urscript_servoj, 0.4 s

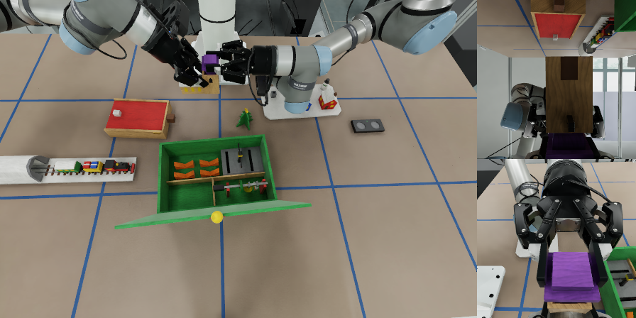R joints 30 -67 115 -54 119 -3, 330 -44 246, 0 65 -76, 100 -1 -1, 45. L joints -25 -123 -83 -203 -106 -197, 330 -23 301, 0 -100 -1, 100 0 0, 46. Camera 804 7 707, -41 7 -91, 6 100 5
servoj([0.5213, -1.1726, 2.0050, -0.9381, 2.0699, -0.0469]) # right
rq_move(124) # right
servoj([-0.4387, -2.1520, -1.4426, -3.5357, -1.8586, -3.4469]) # left
rq_move(120) # left

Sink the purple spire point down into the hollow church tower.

rq_move(241) # right
servoj([-0.4330, -2.1579, -1.4193, -3.5536, -1.8545, -3.4455]) # left
rq_move(236) # left
